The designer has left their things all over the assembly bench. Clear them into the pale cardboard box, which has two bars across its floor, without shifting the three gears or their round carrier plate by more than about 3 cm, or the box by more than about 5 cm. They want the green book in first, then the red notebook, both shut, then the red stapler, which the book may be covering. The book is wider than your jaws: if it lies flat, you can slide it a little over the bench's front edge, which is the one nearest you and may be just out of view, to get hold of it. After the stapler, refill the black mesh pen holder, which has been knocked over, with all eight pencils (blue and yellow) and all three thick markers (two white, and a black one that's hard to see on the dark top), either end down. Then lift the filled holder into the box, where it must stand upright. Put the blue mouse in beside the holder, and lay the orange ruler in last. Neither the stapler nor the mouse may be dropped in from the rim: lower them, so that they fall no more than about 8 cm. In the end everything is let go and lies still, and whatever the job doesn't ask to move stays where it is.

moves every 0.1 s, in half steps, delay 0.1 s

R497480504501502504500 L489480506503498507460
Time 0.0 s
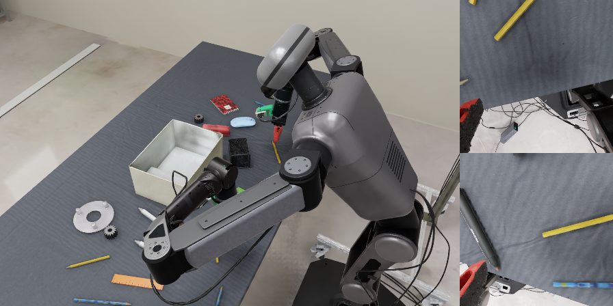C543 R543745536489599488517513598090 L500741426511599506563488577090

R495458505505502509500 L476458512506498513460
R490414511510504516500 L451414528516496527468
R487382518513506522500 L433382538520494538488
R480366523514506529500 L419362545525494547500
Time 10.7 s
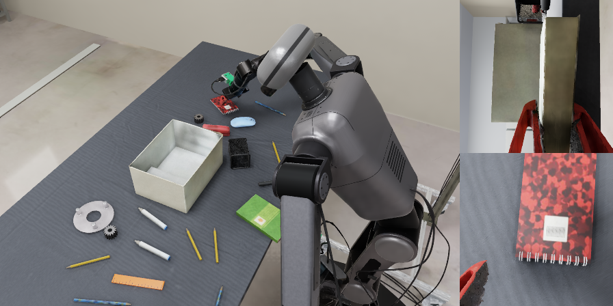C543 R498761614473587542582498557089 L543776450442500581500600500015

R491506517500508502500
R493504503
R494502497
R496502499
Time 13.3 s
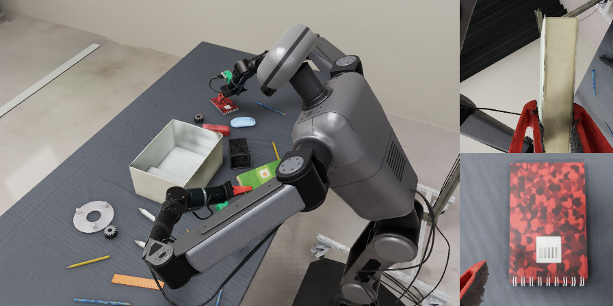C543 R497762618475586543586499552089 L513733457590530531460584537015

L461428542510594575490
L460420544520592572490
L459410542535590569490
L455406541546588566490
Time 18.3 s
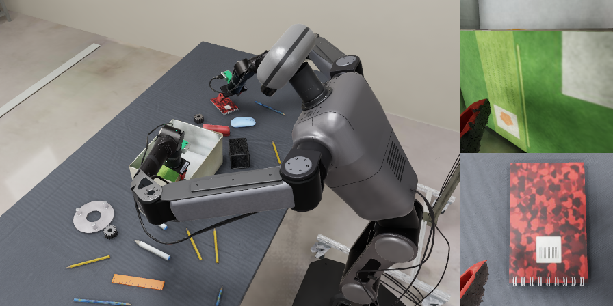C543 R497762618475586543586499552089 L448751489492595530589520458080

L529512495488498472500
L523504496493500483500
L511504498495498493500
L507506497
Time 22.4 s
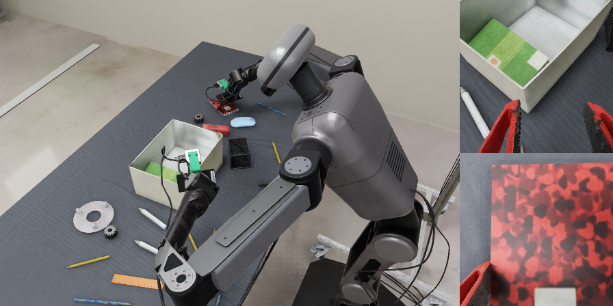C543 R492777623475587541585500552080 L471719455481562576597500524038

R466400425499454508490
R459404402498442510490
R457406392498440510490
R458406390498440510490
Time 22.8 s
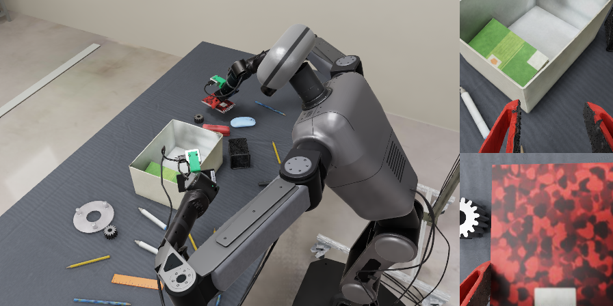C543 R486759604459587528560503580080 L471719455482562576597500524038

R454408385498436510490
R455414383499434508490
R453424379501432504490
R451432370504428503490
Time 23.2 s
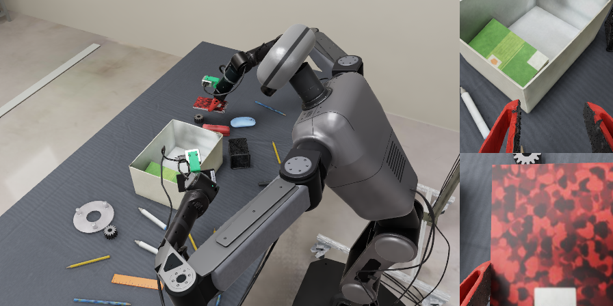C543 R479745582449586505519505598080 L471719455481562576597500524038

R447446353506422499490
R448456351509420495490
R450470352512420492490
R449480354516420490490
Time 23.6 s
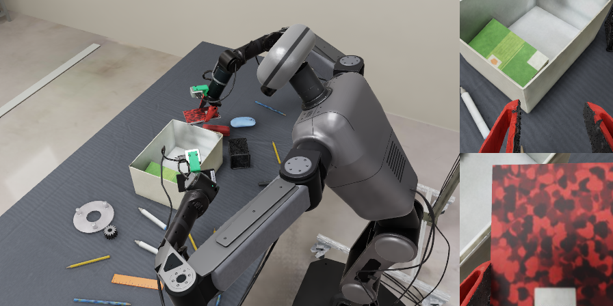C543 R471737554457588482464502593080 L471719455481562576597500524038

R450496352516426490490
R448504349514432490490
R450522352512440490490
R452534352512450492490
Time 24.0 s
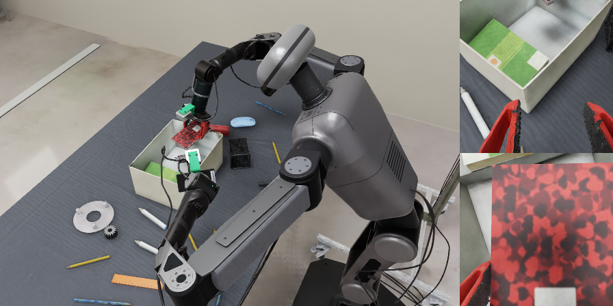C543 R463739528475593473423498564080 L471719455481562576597500524038

R459544369509464493490
R466548385505474493490
R474536423505484497490
R482522448504490499490
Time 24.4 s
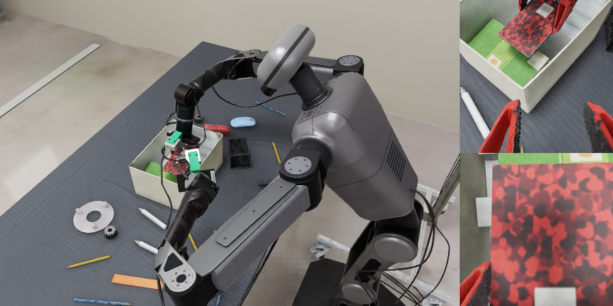C543 R456747506486595473411500545080 L471719455481562576597500524038

R491506480
R492496497
R493492505
R493492507
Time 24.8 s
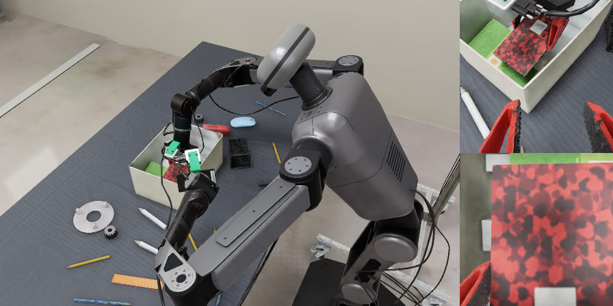C543 R455751499489596473409501542080 L471719455481562576597500524038

R493492507
R495492507
R495492507
R495494503
hold
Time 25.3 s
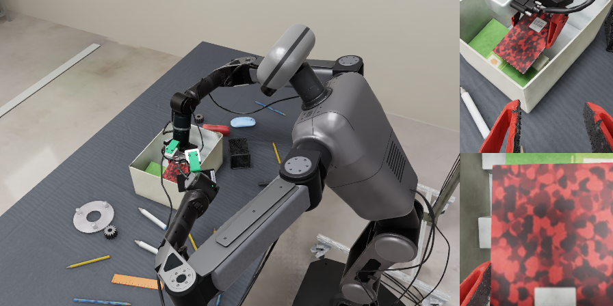C543 R455751500488596474409500542080 L471719455481562576597500524038

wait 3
R497514495
R491530490
R489546482
R492556472496500499490
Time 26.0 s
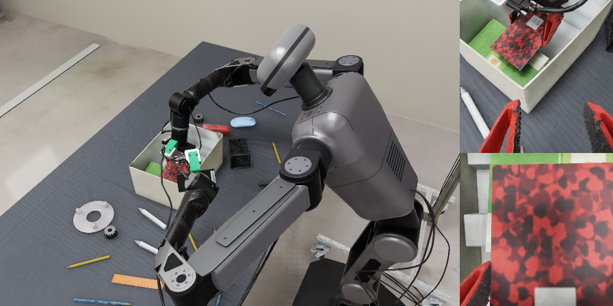C543 R452752502487596476409498542080 L471719455481562576597500524038

R494544473
R497530481
R500516488498500500514
R500506490498500500510
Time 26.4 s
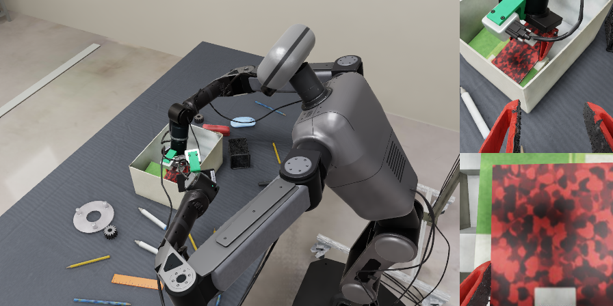C543 R452761498488596475409500542080 L471719455481562576597500524038

R501504492498500500509
R501502492
R501502492
R501502492
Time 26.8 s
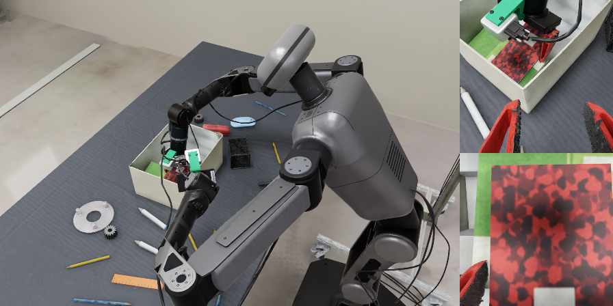C543 R451761498487596475409499542089 L471719455481562576597500524038

R501502494
hold
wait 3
R501476504
R505452509
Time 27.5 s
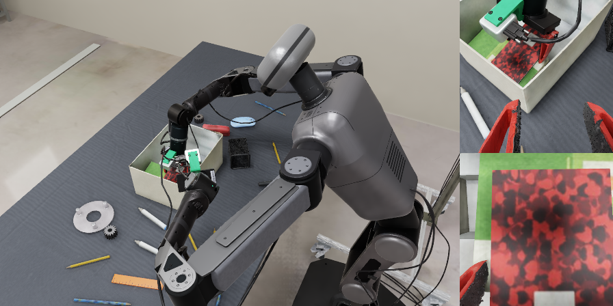C543 R451760497487596474409499542089 L471719455481562576597500524038

R507408517
R509376532
R512388549502504502471
R519418556500508502471
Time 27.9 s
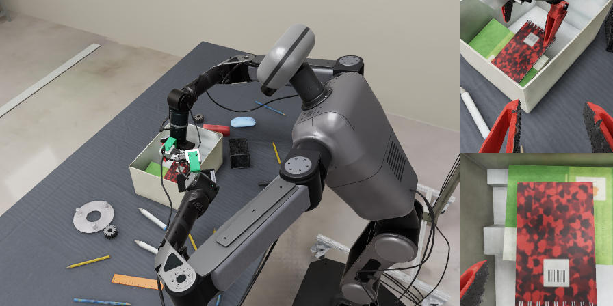C543 R453743498487595473409500542083 L471719455481562576597500524038

R544454586495520503482
R564474616491530505500
R571488646487538506500
R573496656485546508500
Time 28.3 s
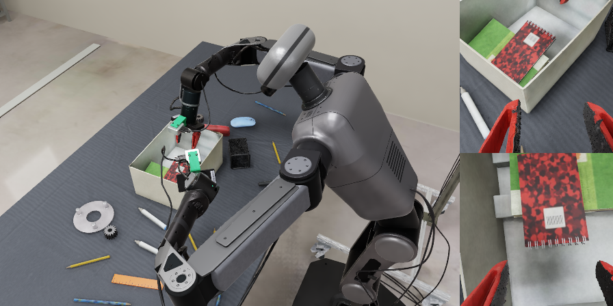C543 R461733513481593470416500554060 L471719455481562576597500524038

R578506655482552509500
R582516653480554511500
R585538648484558513500
R584554644488562514500
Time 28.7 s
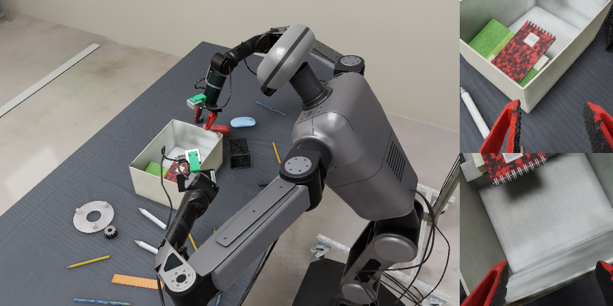C543 R474734540462587468439503579060 L471719455481562576597500524038

R585578626493562515500
R580594617499564516500
R574598593502558514500
R566594580502552512500
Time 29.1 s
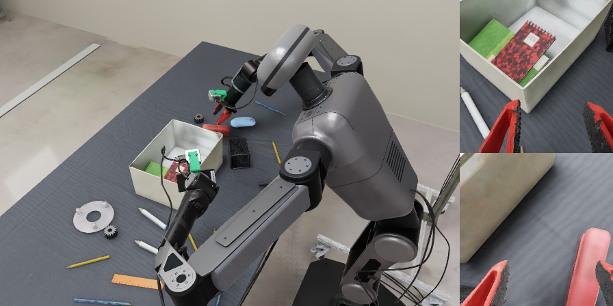C543 R487749565439578487481501598060 L471719455481562576597500524038

R550568551503534509500
R538546531501520504500
R516520513502510502500
R508506503
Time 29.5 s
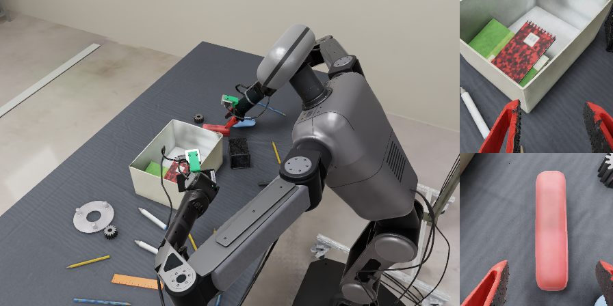C543 R494761574433574502503500600060 L471719455481562576597500524038

R504502501
R504502501
R504502501
R504502501
hold
